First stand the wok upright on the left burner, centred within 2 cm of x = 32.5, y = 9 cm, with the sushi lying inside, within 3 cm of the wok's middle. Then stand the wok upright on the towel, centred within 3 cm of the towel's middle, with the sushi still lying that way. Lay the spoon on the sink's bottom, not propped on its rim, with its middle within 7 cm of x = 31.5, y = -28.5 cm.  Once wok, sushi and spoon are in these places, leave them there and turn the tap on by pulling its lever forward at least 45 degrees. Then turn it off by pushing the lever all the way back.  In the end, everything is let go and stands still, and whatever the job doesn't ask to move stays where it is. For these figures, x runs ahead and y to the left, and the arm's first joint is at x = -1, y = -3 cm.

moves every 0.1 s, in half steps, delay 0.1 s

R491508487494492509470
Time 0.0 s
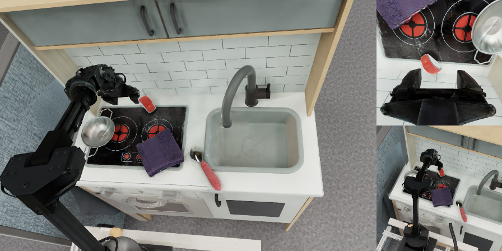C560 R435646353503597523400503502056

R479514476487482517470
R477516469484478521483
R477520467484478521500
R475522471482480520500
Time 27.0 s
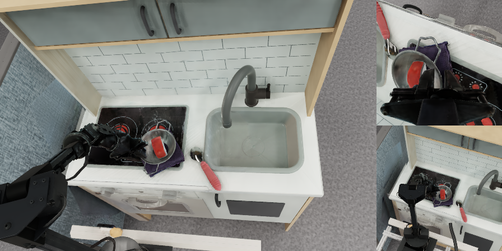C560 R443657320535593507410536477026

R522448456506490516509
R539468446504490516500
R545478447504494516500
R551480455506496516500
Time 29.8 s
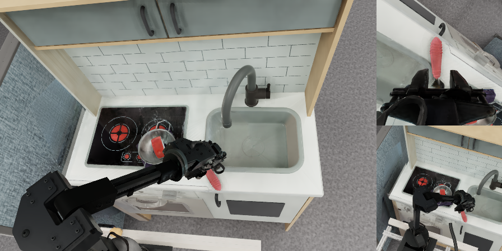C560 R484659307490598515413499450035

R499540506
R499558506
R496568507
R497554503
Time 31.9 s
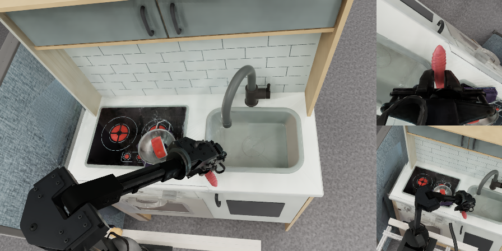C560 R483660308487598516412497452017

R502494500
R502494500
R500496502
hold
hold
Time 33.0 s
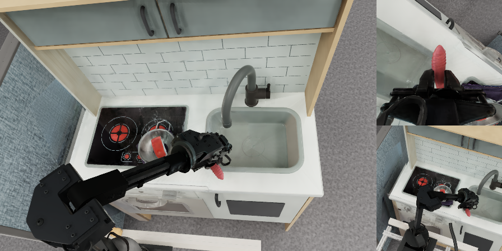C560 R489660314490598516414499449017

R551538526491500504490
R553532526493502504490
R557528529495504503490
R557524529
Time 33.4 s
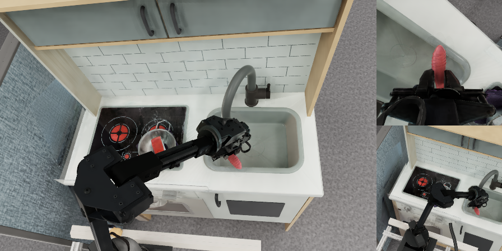C560 R501664321490599513414498449017

R553534526501502502490
R552546530505502503490
R535540517
R515552506
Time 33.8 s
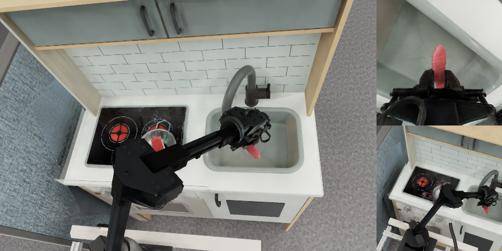C560 R510668326491599514414499450017

R505562503501502504490
R506564501
R506552501504502501490
R504540499
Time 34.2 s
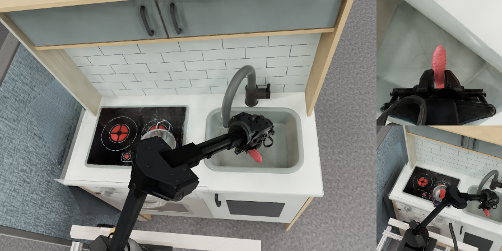C560 R511678327489598514414498449017

R503536497
R501536496
R499532496
R500526498
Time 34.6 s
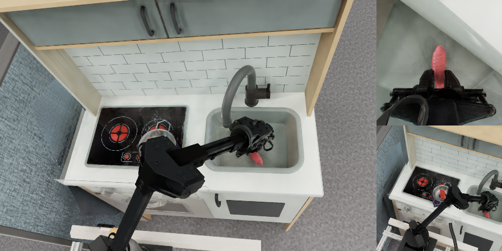C560 R511682327489598515414498449017

R502524499
R500526498
R502526499
R502518499
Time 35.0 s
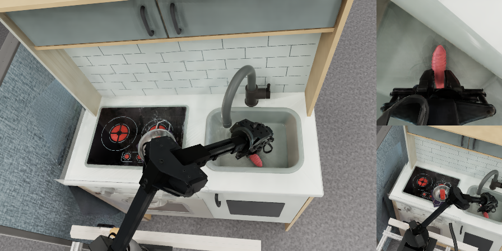C560 R511685327489598515414497449017

R502512499
R500514498
R500512498
R500514498
R500514498
R502512499
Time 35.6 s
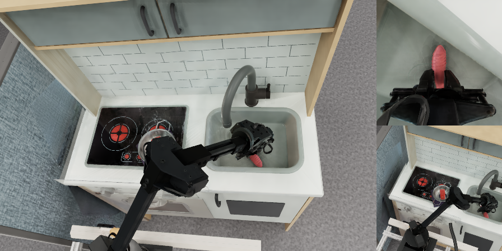C560 R511685327488598515413497450017

R500512498
R500510498
R500510498500500500517
R502508499500500500517
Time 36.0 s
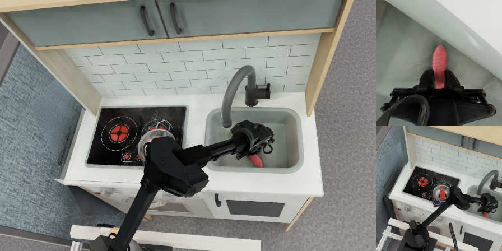C560 R511685327488598515413498450018

R500510498498502501514
R497504495
R495502497
R497502497
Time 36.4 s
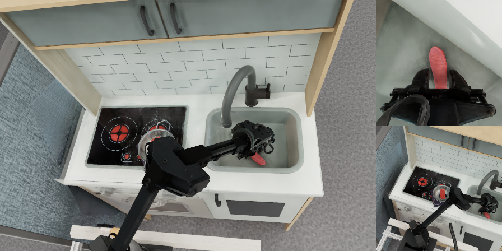C560 R512686328490598516413499450033

R497502497
R498476500
R500448500
R501422502
R508402508503498495500
R510416511507510498500
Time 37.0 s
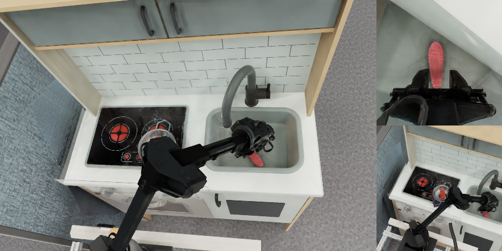C560 R510678327486598514413494451034

R508442508506522501500
R510454509507528506500
R510454511508532510500
R511454513508534508500
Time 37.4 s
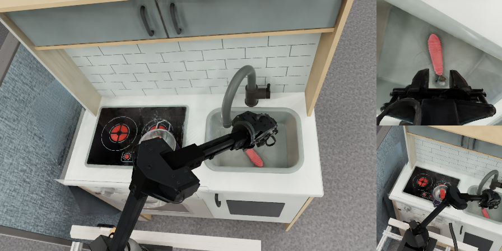C560 R511673328483597518406489468034

R512454511508536508500
R507456512508534510500
R509456513508532508500
R511456513508534508500
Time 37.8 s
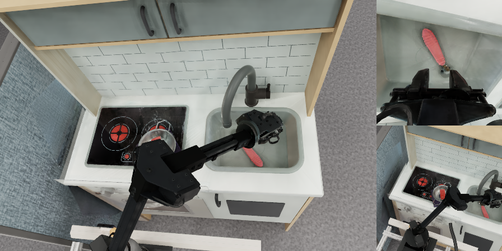C560 R512669330481595524402482491034

R511456513508534510500
R511456515508534508500
R511456515508534508500
R511458515506532508500
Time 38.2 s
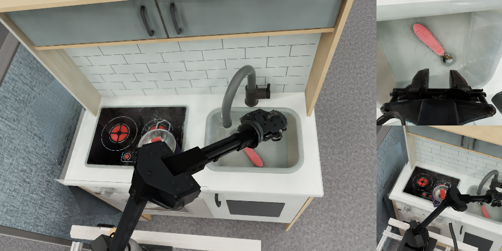C560 R513666332479593531405473516034

R512456518508532508500
R510456517508534508500
R510458517508534508500
R512460519508534508500
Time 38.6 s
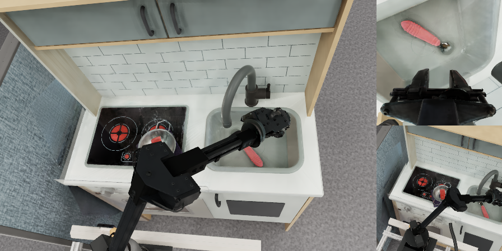C560 R515663335480590538415465539034

R512460518508534508500
R512460518508532508500
R515460520509534506500
R515460522509534504500
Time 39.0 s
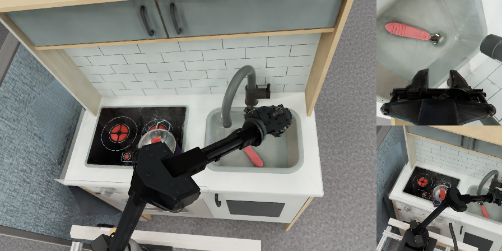C560 R516660337480588544432456558034

R513462522509534506500
R513460522509534506500
R512460524509534506500
R512458524509534506500
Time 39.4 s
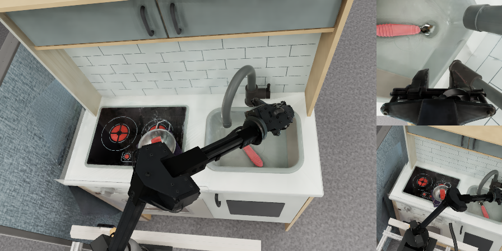C560 R518658340486586549454450573034

R513458522509534504500
R511460523509534504500
R508458527509532504500
R506460526511532507500
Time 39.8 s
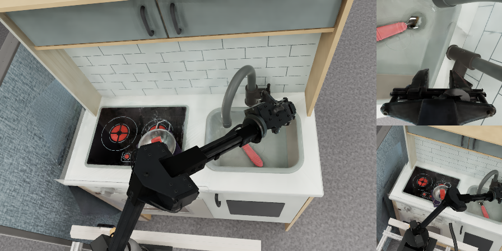C560 R521655343494584554483446583034

R506460524511532507500
R508458525509532506500
R508458527509532506500
R505476538506516500508
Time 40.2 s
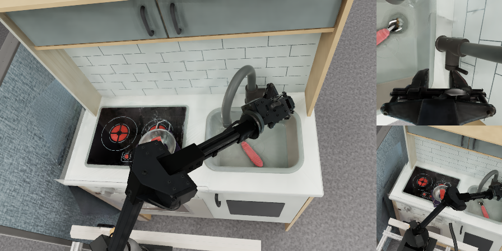C560 R523653347501582557511443581034

R503496544504500493508
R500500539504498493505
R496514530
R499506527
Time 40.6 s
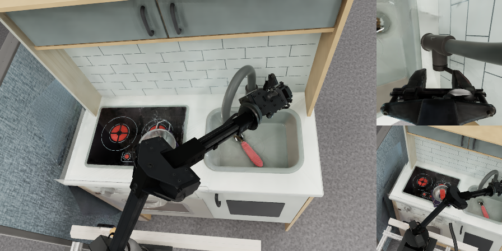C560 R524654353503581559511441580041

R500502525
R496504517
R495508513
R496506509
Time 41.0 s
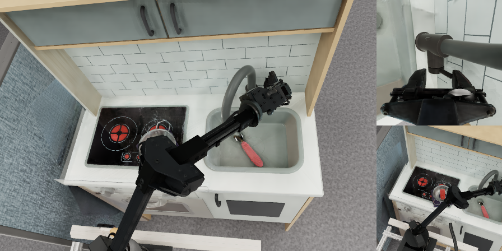C560 R525656356504580560510440580042

R496506507
R499506506
R499508506
R499504506
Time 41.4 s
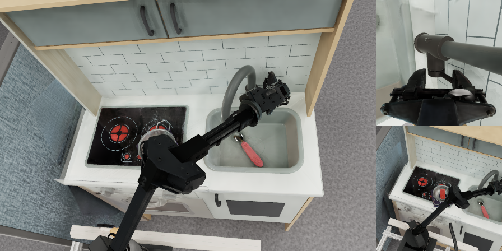C560 R525658357505580560510440579042

R499498504
R499492504
R499492504
R501492504
R499494504
R500494502
R500496502
R499494504
R500494502
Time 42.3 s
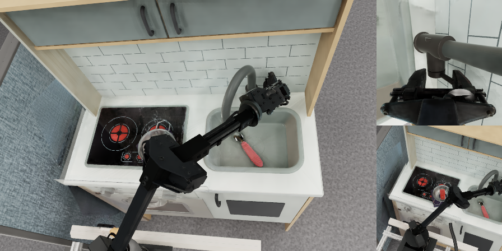C560 R525658358506580560509440579042

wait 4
R506502485
R511506472
R508506477
R505506472497500503489
R504504468498502501489
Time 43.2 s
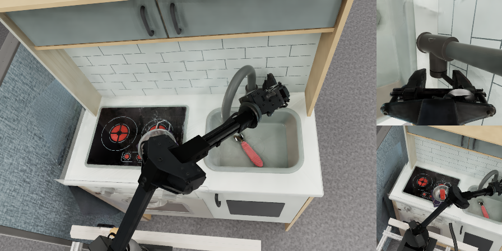C560 R525658356506579561506439579038

R505506466497504503493
R505506472
R505506479500502502495
R506508477500502502495
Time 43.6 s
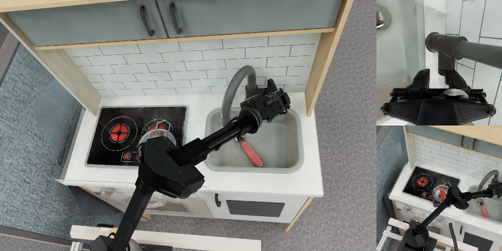C560 R525659353505580560507440580031

R505510474
R505512472
R505512474
R507508479
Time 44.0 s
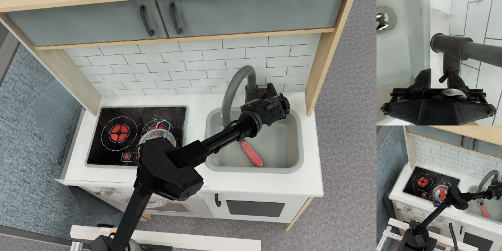C560 R524660351504580560506440580028

R506506483
R508504486
R507504487
R507506487
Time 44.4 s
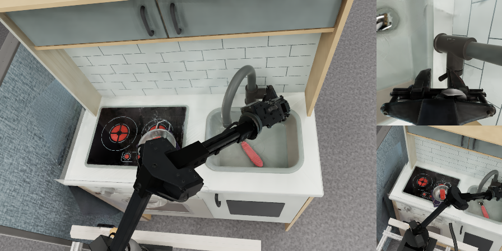C560 R524661350504580560506440580028

R507502487
R507504487
R504502493
hold
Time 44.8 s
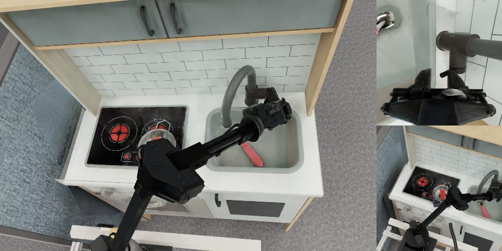C560 R525661348505580559508440580027

hold
R495498505
R497498505
R497498505
R497498505
hold
R492494525
R487488544
R482494537
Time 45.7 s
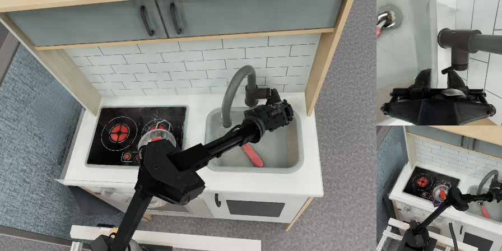C560 R526660350506580559511440580027

R485488535
R491480535
R495472542
R494470548503496497500
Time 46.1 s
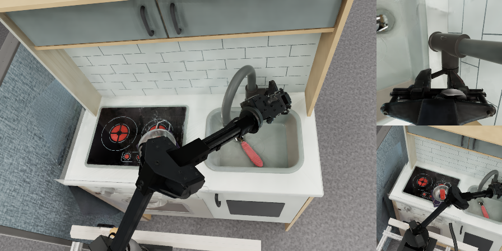C560 R525660352503583555513445583027

R493474550507496496500
R493474552510496492500
R492474554510498492500
R491468558513498491500
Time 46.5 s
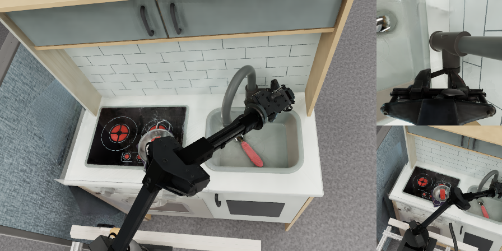C560 R526661352500586552514449585029

R489470557513498489500
R490468555516496488500
R490466553516498486500
R490466555516498486500
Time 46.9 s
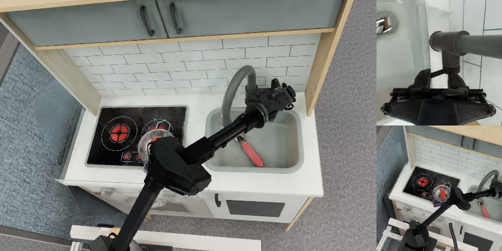C560 R526661352499586550515450586029

R490466555516498486500
R490468553516498488500
R490466555516498486500
R490468555516498486500
R492466556516498486500
R490466555516496486500
R490466555518498486500
R490466555518498488500
R492466556516498488500
R489476526516498486500
R487484503516498486500
R485488494515500491500
R485480502509498498500
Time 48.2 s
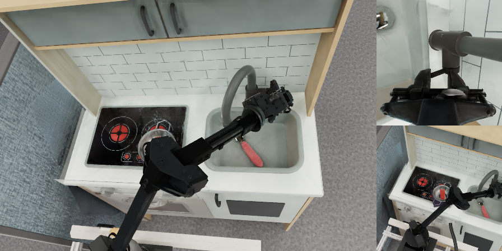C560 R525660352504582557510443582028

R489472512
R494472525
R493474533
R493480529
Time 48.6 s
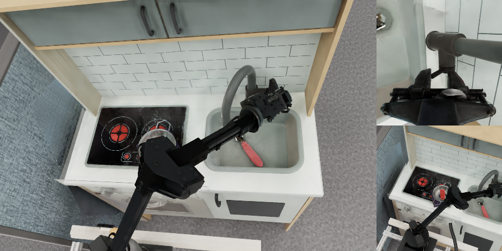C560 R525656353504582557511443581027

R488490532
R490496530
R490500530
R491506520
